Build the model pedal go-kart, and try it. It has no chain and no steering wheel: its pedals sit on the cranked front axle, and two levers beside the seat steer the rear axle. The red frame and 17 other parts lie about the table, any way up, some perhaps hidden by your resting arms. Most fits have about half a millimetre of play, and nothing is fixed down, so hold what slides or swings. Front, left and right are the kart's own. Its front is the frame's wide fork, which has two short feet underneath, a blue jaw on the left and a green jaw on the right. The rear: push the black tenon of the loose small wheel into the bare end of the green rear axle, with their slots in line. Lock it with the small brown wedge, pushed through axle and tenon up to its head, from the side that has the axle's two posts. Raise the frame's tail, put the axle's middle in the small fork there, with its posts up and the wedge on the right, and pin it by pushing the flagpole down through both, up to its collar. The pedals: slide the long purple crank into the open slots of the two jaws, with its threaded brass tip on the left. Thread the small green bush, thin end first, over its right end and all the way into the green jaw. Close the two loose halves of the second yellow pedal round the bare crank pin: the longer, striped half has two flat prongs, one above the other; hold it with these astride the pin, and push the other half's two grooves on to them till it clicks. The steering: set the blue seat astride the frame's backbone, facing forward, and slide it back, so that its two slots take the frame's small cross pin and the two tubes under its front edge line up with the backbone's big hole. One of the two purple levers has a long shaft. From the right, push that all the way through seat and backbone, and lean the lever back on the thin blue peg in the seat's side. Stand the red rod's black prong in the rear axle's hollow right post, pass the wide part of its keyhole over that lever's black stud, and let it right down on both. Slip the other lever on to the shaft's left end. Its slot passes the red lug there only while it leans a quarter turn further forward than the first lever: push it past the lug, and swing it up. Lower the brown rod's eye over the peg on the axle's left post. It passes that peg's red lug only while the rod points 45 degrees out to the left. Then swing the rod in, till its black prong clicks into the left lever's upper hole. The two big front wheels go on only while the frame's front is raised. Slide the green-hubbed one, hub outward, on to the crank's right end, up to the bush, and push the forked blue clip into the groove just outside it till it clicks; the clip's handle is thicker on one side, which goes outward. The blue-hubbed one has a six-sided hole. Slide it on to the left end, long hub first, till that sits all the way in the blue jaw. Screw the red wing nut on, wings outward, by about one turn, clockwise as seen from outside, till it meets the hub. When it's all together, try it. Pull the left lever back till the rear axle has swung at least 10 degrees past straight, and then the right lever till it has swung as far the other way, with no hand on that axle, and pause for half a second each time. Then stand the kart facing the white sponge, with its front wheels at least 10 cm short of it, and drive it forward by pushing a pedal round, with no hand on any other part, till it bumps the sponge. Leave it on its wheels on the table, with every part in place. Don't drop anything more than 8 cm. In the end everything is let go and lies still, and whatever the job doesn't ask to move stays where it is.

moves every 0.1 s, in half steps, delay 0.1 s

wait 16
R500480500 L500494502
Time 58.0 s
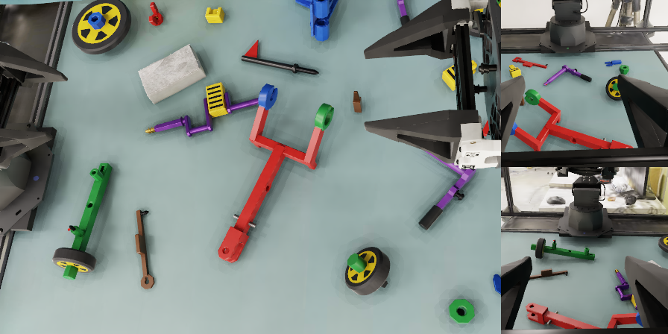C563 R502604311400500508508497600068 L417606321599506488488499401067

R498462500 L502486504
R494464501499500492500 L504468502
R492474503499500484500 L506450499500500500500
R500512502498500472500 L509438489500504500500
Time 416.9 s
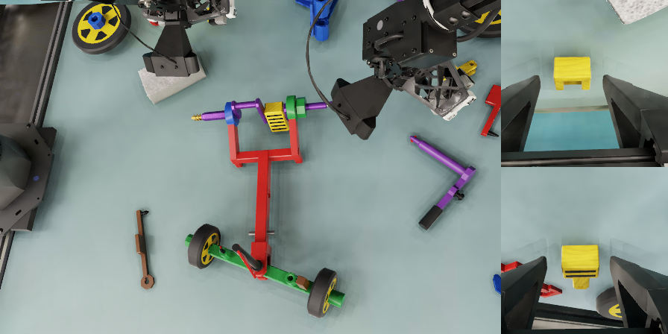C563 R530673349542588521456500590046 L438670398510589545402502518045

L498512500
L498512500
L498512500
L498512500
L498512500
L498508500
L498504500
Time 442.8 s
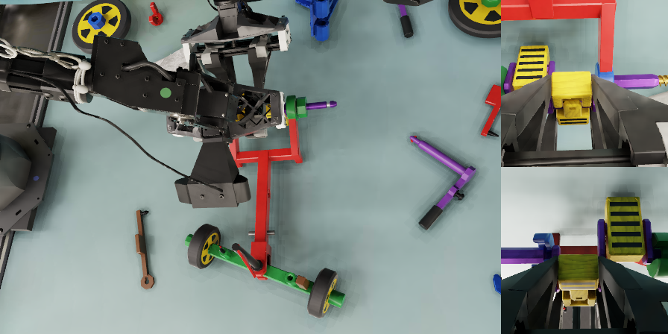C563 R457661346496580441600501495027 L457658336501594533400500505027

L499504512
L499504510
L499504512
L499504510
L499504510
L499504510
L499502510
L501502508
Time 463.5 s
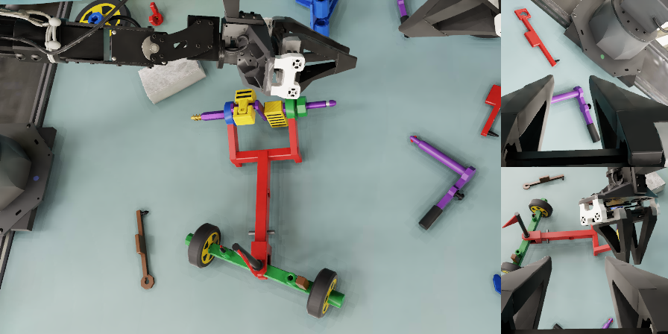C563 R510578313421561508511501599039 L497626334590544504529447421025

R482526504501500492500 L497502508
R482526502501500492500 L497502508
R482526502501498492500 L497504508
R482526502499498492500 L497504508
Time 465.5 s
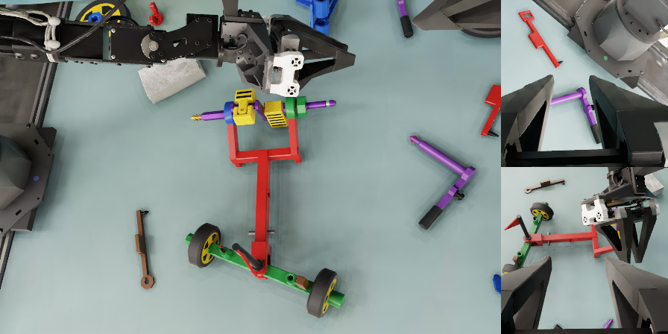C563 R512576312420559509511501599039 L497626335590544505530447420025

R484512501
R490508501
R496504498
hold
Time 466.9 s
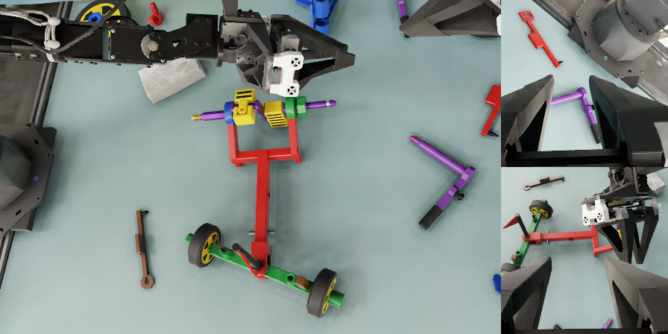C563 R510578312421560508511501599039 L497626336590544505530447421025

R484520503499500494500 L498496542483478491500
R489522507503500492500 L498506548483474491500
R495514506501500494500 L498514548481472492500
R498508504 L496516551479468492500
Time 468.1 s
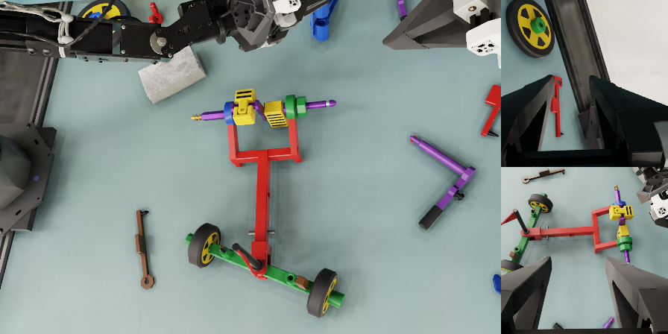C563 R508581313423563508510501599039 L493628360585534540547416471025

R503502506 L475542556479462490500
R502502504 L473544557481462488500
R502502504 L471544555481462488500
R502500504 L468546553483464487500
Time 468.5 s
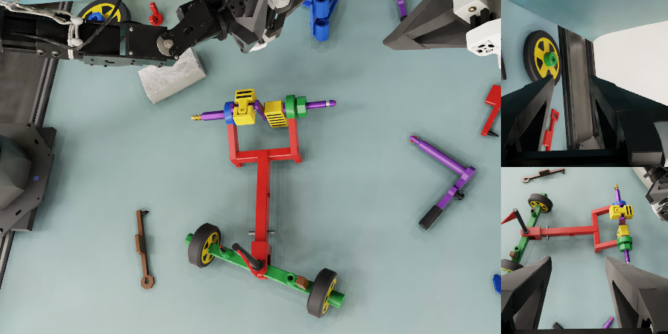C563 R508581313423563508510501599039 L488631369578532554542410493025

R502500504 L466550553483464487500
R502500504 L462552553485462485500
R500500504 L460558552487462485500
R500500504 L458564552489462485500
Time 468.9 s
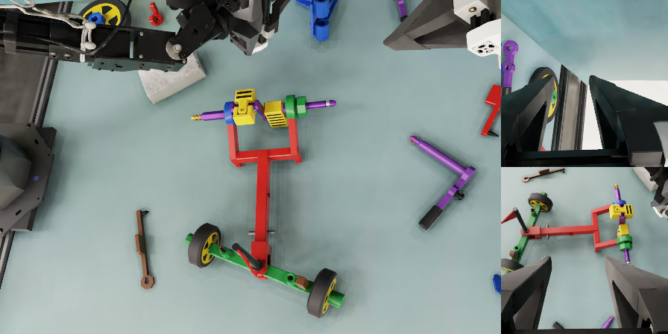C563 R508581313423564508510501599039 L483636378568530567531406512025

L463578541493470487500
L469586531495478490500
L474582524497484494500
L483558515500490498500
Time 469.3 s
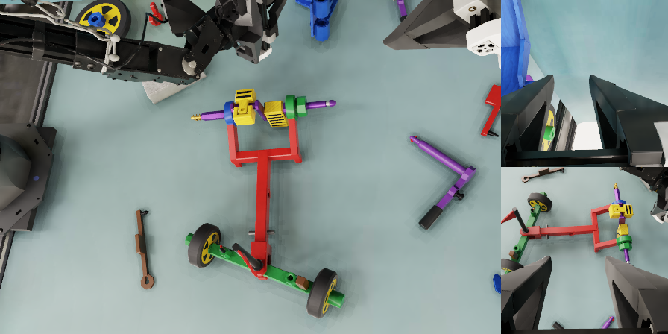C563 R508581313423564508511501599039 L477646385558528576517404522025

L491550515
L495550514500496500500
L495550516
L497542514500496500500
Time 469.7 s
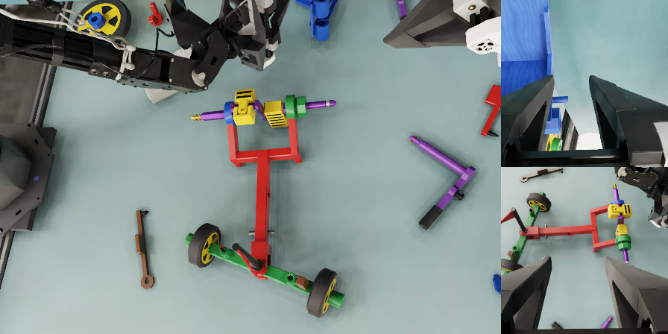C563 R508581313423564508511500599039 L476652387556527578514404523025

L497534512
L503524512
L509518513
L512516517
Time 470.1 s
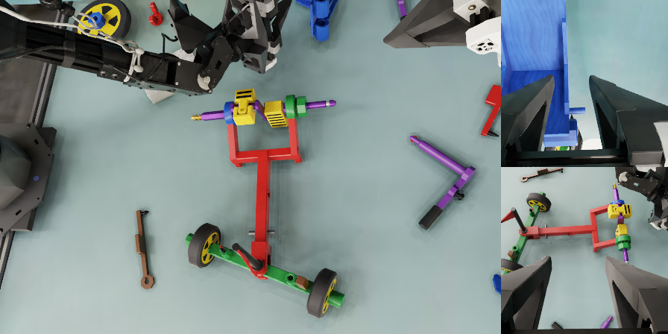C563 R508581313423564508511500599039 L476656388555527579513404524025

L512520519
L511518515
L507516511
L504514506
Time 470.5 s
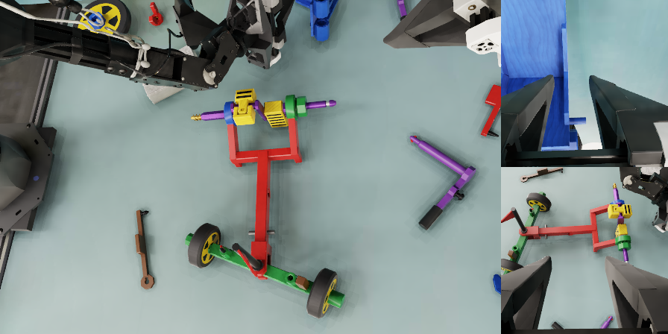C563 R508581313423564508511500599039 L477657391555527579513404524025

L504512502
L502512502
L502512502
L502512502
L502512502
L502512502
L502510502
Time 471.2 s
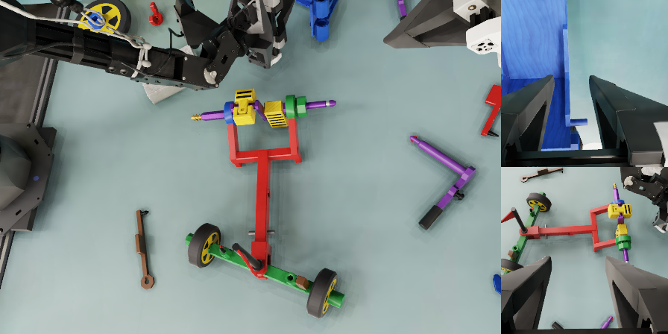C563 R508581313423564508511501599039 L477657391555527579513404524025

L502506502
L500504502
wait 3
L509504509
L515506513
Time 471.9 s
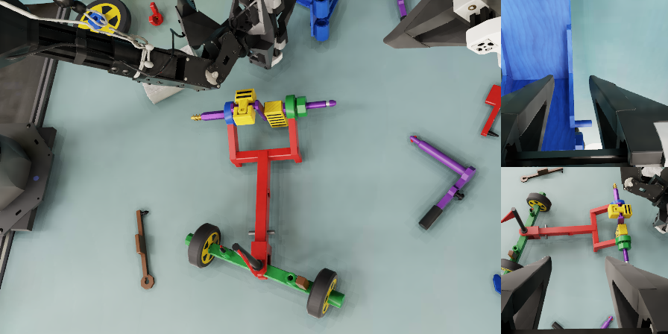C563 R508581313423564508511501599039 L478658391555527579514404524025

L518508519
L518508521498500502500
L518508521
L516506519
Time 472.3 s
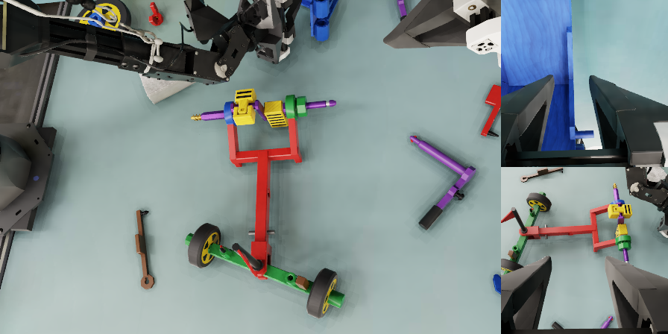C563 R508581313423564508511501599039 L481659394555528579514404524025

L509506513
L507506511
L507504511
L509504511
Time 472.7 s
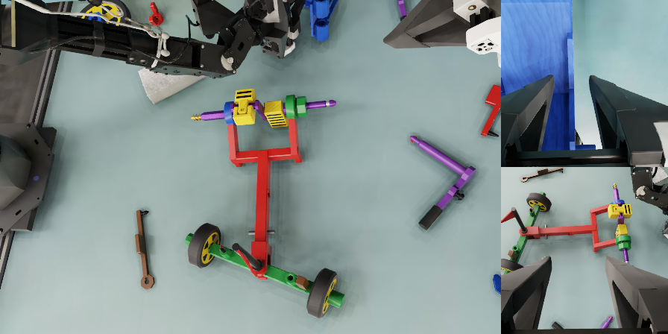C563 R508581313423564508511501599039 L482660397555528579514404525025

L505502510
L504502506
L506500505
L506502505
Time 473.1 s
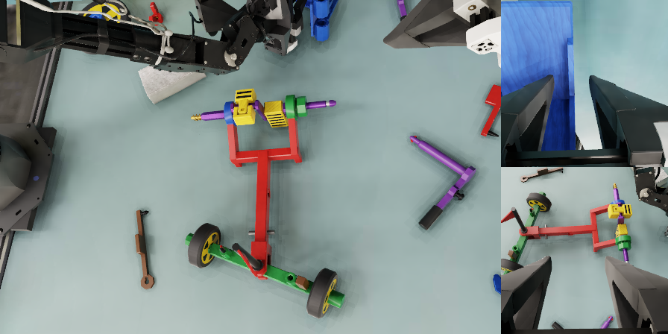C563 R508581313423564508511501599039 L483661398555529579514404525025

L505502508
L502500504
L502500504
hold
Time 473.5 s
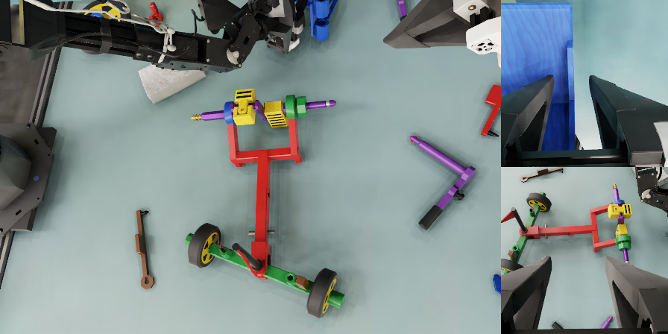C563 R508581313423564508511501599039 L484661399555529579514404525025

hold
L500498500502502500475
L500498500500500500475
L498500500500500500488
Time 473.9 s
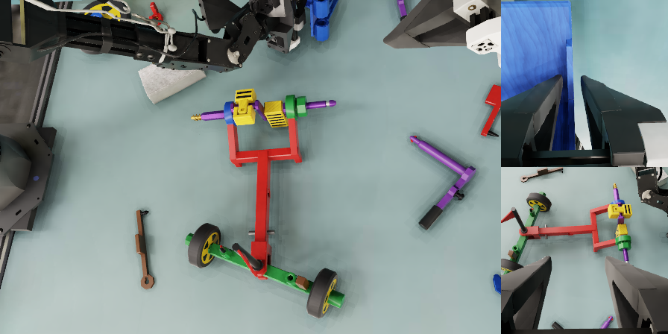C563 R508581313423564508511501599039 L484661399555528578514404524008

hold
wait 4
R490506503506500496500 L500480500
R479510508509498493500 L502460500
R466518507515496489500 L509434491502508504497
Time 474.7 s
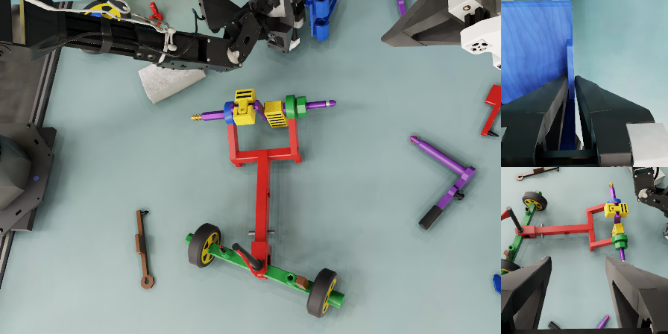C563 R507582314425565510512498599039 L484661399555529578515404524004

R458516506521494488500 L516412481506516505497
R462508501519494490500 L516418479506516503497
R458508500521492490495 L516422473506522505497
R452510500525492490495 L517422462509526509497
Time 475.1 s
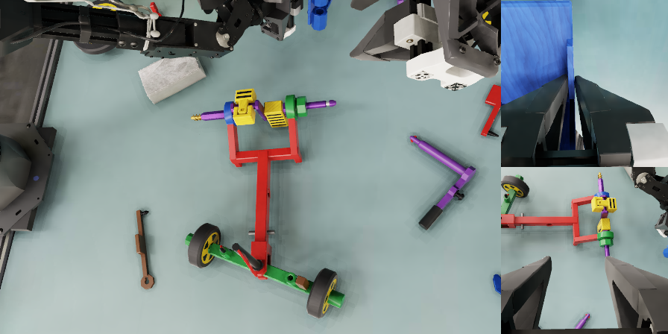C563 R500588316431571516508486599038 L487650397560529574521404520004

R454508498523492492500 L517422462511526509497
R445510493529490491495 L518426454513530511497
R437512491533488491495 L519426446515536515497
R430516482537484489493 L519432438517538517497
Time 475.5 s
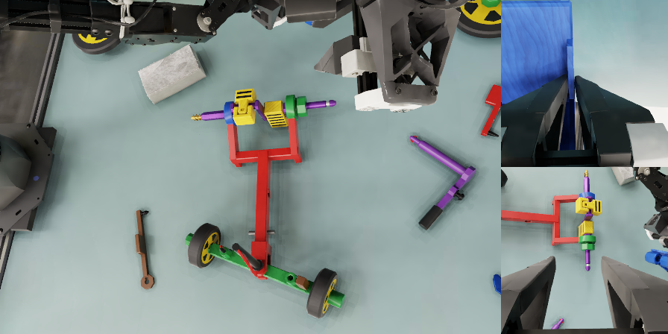C563 R491593316437574524502470595032 L489640392569530566532406509004

R428514480539484491495 L519438436517540517497
R427512472540482495494 L516450432517540517497
R429510466540482497500 L512456435520540518497
R432508458538480499500 L508462435520538518497
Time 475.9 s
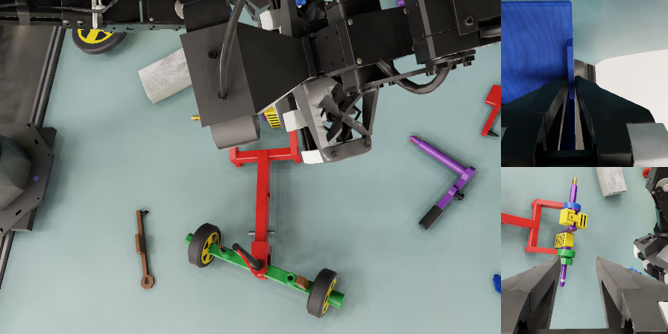C563 R479600313441572536489448585024 L492632383579532552543410490004

R434506452538478499500 L506464433519538516497
R457494464524484502500 L504472451513526509497
R461492463522486504500 L502474452515528509497
R457492462525486506500 L501474446517532513497
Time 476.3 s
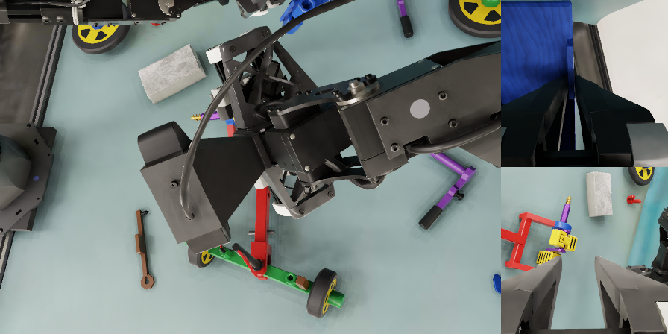C563 R469605307440567544477433571023 L493629374585536540548417473004

R452500460525484506500 L499472438521538514497
R453500464521484506500 L496472434521538514497
R460498483511490507500 L494464450529532510497
R468494499503496508500 L493454468533524505497
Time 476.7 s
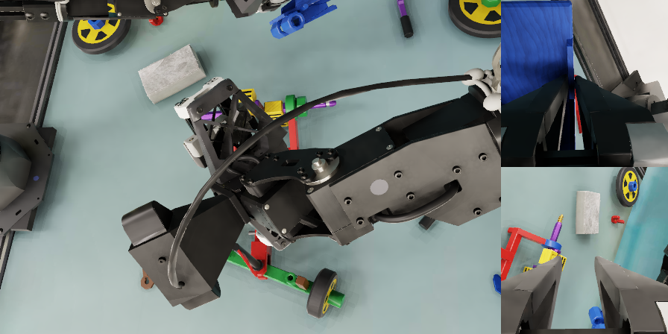C563 R461610302437561547470425558023 L492626366588540527548426453004

R482484504499500508500 L495466466526522504497
R493476507499502508500 L494480458515524507497
R497470506499502508500 L492506434500528518497
R498470502499502508500 L494506448495522508497
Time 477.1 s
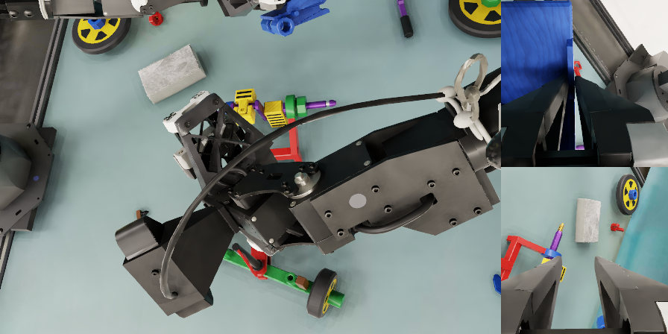C563 R458612302436561547469424557023 L491624361588542521545437437004

R498470502499502508500 L495510440487526509497
R500470502499502508500 L496494458492520501497
R500472502499502508500 L495480470498514496497
R500472502499502508500 L492474473508516497497
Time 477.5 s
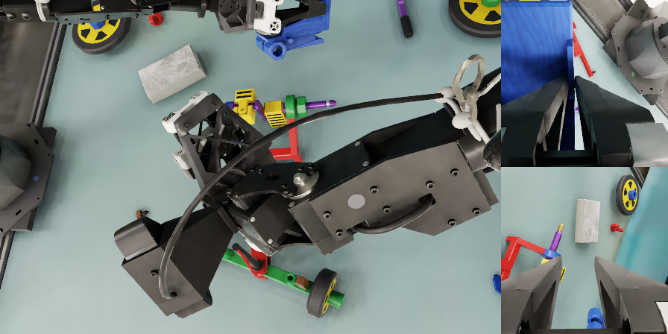C563 R458612302436561547469424557023 L490627354587549508540440430004

R500472502497502508500 L489470465518524500497
R500472502497502508500 L482476453522532504497
R500472502499502508500 L479480446523538506497
R500472502499502508500 L475484442523540508497
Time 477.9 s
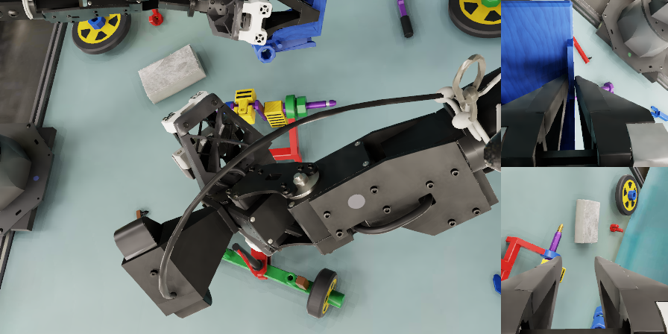C563 R458612302436561547469424557023 L488625349587550501530450419004

R500472502499502508500 L473486438521540508497
R500472502497502508500 L469488438521542506497
R500472502497502508500 L469488440521542506497
R500472502497502508500 L467488443521540506497
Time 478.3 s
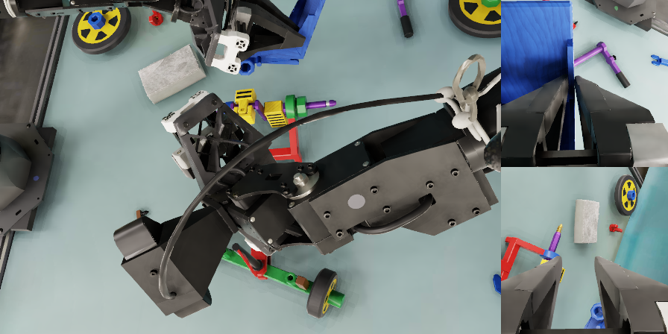C563 R458612302436561547469424557023 L483624341582556488511464407004

R500472502499502508500 L465486445519540506497
R500472502499502508500 L461488445518542504497
R500472502499502508500 L459490445518542504497
R502472502499502508500 L457490447518542504497
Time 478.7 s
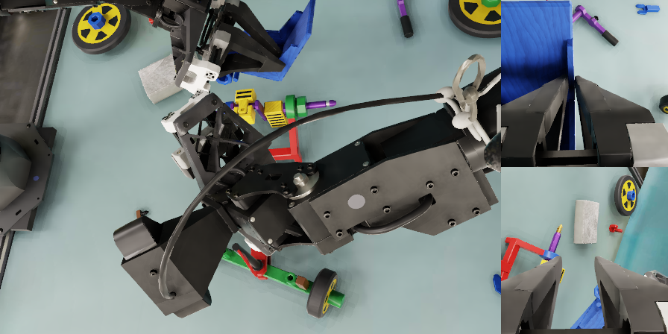C563 R458612302436560547470423557023 L477624334575562477489478403004

R502474502497502506500 L455490448516542503497
R502474502499502506500 L454490450516544503497
R500472502499502508500 L454492452516542505497
R500472502499500508500 L452492452514542503497
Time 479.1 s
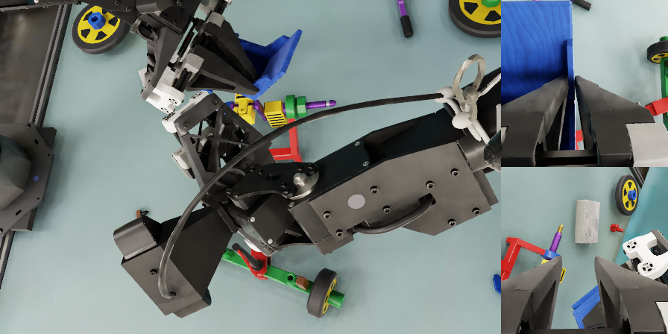C563 R458612302436561547470424557023 L469623327566568467464490407004

R500474502499500506500 L450492452514544503497
R502472502499502506500 L446494454512544503497
R502472504499502506500 L446494456512542503497
R502474504499502506500 L444494459512544503497
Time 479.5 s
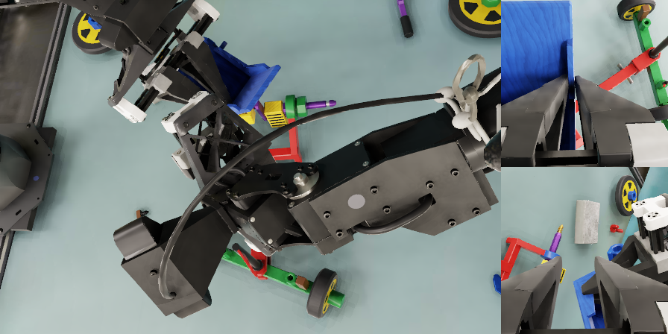C563 R458612302436561547469424557023 L460623321555573460441499419004

R500472502499502508500 L442492461512544503497
R500472502499502508500 L441494463510544503497
R500472502499502508500 L443494465508540501497
R500472502499500508500 L461494471504528502497
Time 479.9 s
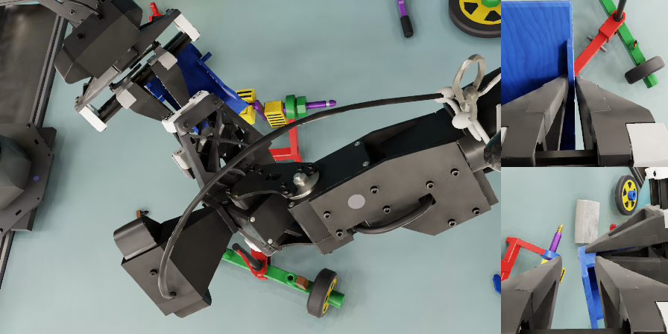C563 R458612302436561547470424557023 L450622317543578455422506438004

R500472502499502508500 L468494475502524502497
R500472502499502508500 L468496475500524502497
R502472504499502508500 L470496476500522502497
R502474502499502506500 L472496478500518502497
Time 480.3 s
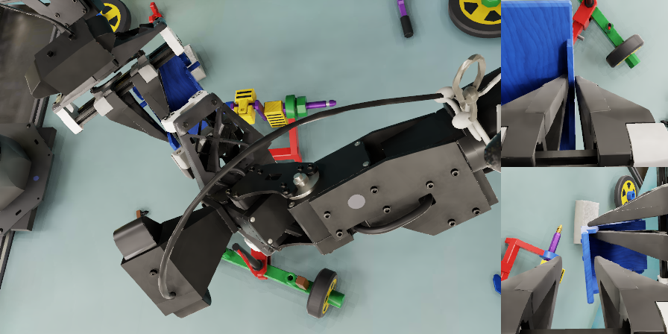C563 R458612302436560547470423557023 L444622315535581452413508451004

R502474502499502506500 L476498478498516502497
R502474502499502506500 L480496480498516502497
R500472502499500506500 L482498481498512502497
R500472502499500508500 L482496481498512502497
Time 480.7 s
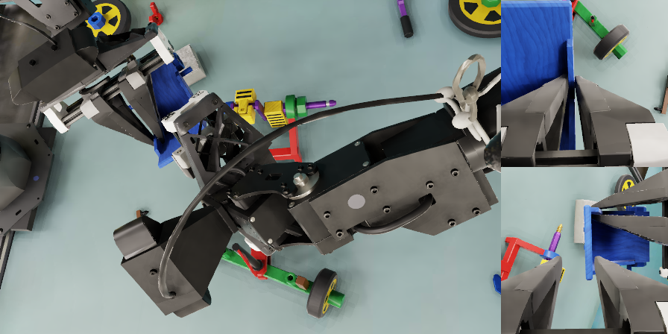C563 R458612302436561547470424557023 L441621314530582452409509459004

R500474502499502508500 L482496479498512500497
R502472504499502508500 L486498481496510502497
R502474504499502506500 L492500483496506502497
R502474504499502506500 L497500484
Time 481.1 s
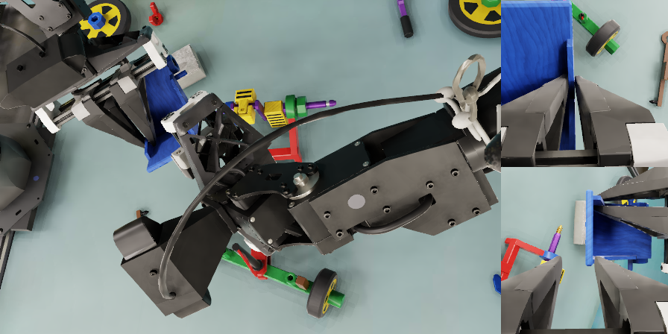C563 R458612302435560547470423557023 L438621314528583451407510464004

R502474504499502506500 L499500486
R502474504499502506500 L499498484
R502472504499502506500 L499498484494502501497
R502474504499502506500 L499498484494502501497
R502472504499502508500 L499498484494502501497
R500472504499502508500 L499498484494500503497
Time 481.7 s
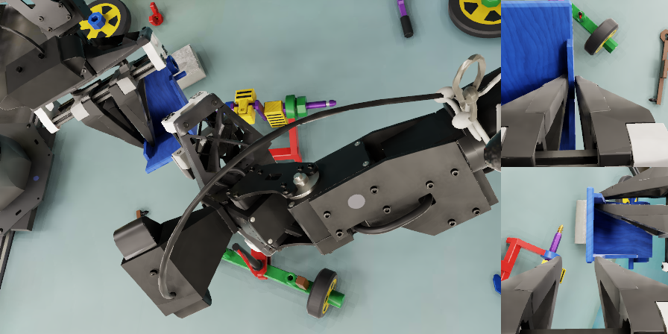C563 R458612302436561547469424557023 L438621314527583451407510465004

R502472504499502508500 L499498484494500503497
R502472504499502508500 L499498484
R502472502499502506500 L499498484494500503497
R502472502499502506500 L499498484494502503497
R502472502499502506500 L499498484494500503497
R500472502499500508500 L499498484494500501497
R500474502499500508500 L499498486
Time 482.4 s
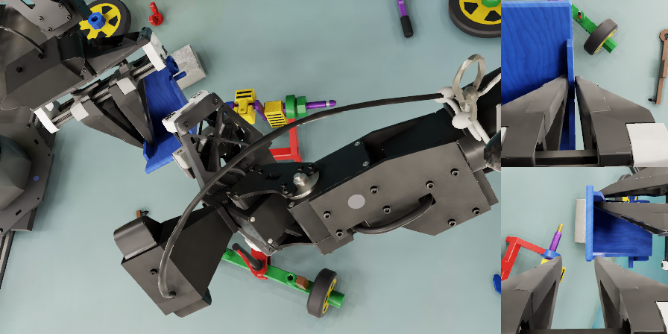C563 R458612302436561547470424557023 L438621314527583451407510465004

R500476502499500508500 L499498488494500501497
R502476504499502506500 L499500488494500503497
R502478504499502506500 L499500488494502503497
R504478504499502506500 L499498488494502503497
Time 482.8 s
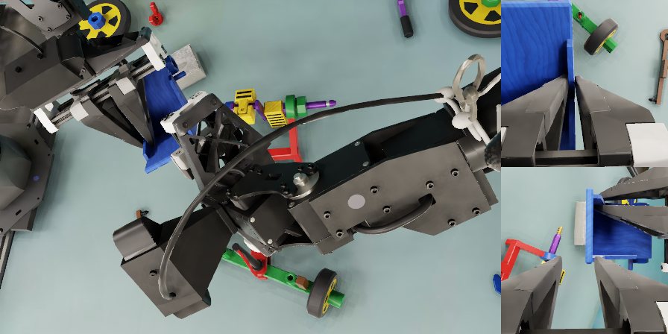C563 R458612302435560547470424557023 L438621314527583451407510465004

R502478504499502506500 L501498486494500501497
R502478504499502506500 L501498488494500501497
R502478504499502506500 L501498488494500501497
R502478504499502506500 L501498486494500501497
R502478504499502506500 L501498486494500503497
R502478504499502506500 L501498488494500503497
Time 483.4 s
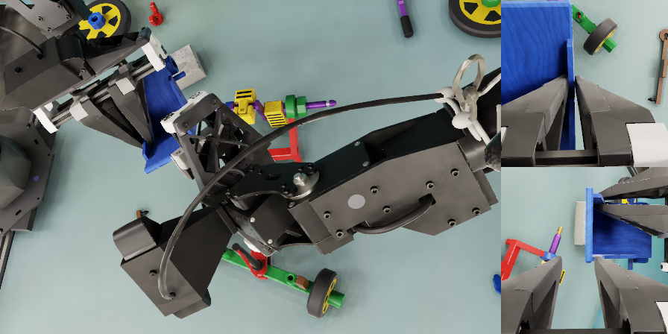C563 R458612302435560547470424557023 L438621314527583451407510465004

R504478504499502506500 L501498488494500501497
R502484502 L501498488494500501497
R502486502 L501498486494500503497
R502488502 L501498486494500503497
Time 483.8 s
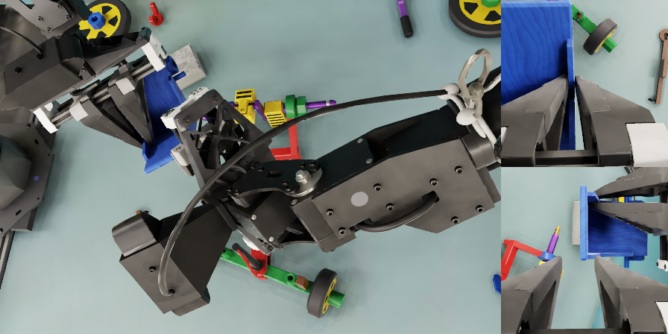C563 R458611302435559547471423557023 L438621314527583451407510465004

R502488500 L499498488494500503497
R502488500 L501498488494500501497
R502488500 L501498488
R502488500 L501498486494500503497
R500488500 L501498486494500503497
R500490500 L501498486494500501497
R500492500 L501498488494500501497
R500492500 L501498488494500503497
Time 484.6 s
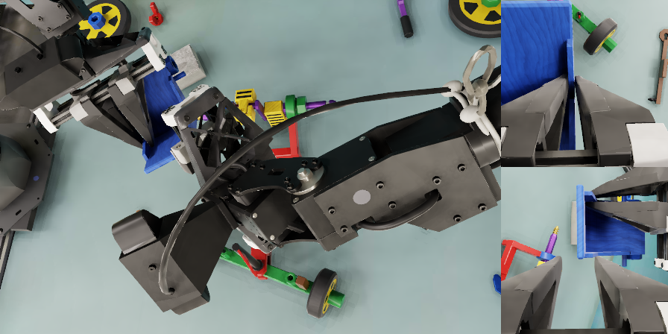C563 R458610302434559547472423557023 L438621314527583451407510465004

R500494500 L499498486494500503497
R500494500 L501498486494500501497
R500494498 L501498488494500501497
R500496500 L501498488
R500496498 L499498486494500503497
R500496498 L499498488494500503497
R500496498 L501498488494500501497
R500496500 L501498488494500501497
R500496498 L501498486494500503497
L501498486494500503497
L501498488494500501497
L501498488494500501497
L501498488494500503497
L501498486494500503497
L501498486494500501497
L501498488494500501497
L501498488494500501497
L501500486494500503497
R493506509 L501500486494500503497
R485514515 L499498488494500503497
R480520522 L499498488494500503497
